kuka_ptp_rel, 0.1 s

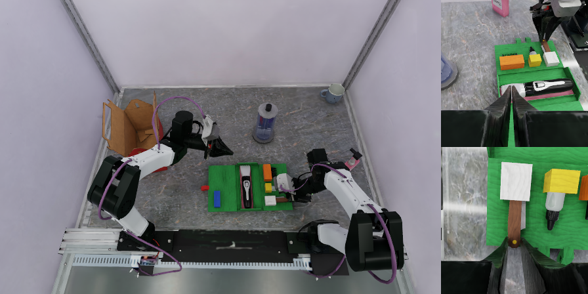R joints 3 68 34 -57 -37 -90, 150 -222 52, -5 60 -80, 100 7 -1, 15. L joints -26 94 52 21 69 19, 279 -4 177, -12 -98 -13, -99 12 2, 0. Camera -153 -5 970, 50 4 -87, 2 -100 -4

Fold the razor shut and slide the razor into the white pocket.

R: PTP_REL {A1 -0.12, A2 -0.01, A3 -0.03, A4 0.00, A5 -0.08, A6 -0.14}
R: GRIP(27.0)
